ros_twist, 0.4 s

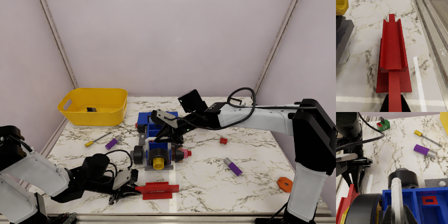R 253 32 162, -9 84 -53, 100 5 -8, 12. L 118 108 21, 5 -86 -50, -100 -5 0, 11. Camera -161 -1 647, 76 0 -65, 0 -100 1

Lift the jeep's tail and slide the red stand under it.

right_twist: {linear: {x: 0.000, y: 0.001, z: -0.003}, angular: {x: -0.02, y: 0.00, z: -0.01}}
right_gripper: {position: 0.000}
left_twist: {linear: {x: 0.000, y: 0.000, z: 0.000}, angular: {x: 0.00, y: 0.00, z: 0.00}}
left_gripper: {position: 0.000}
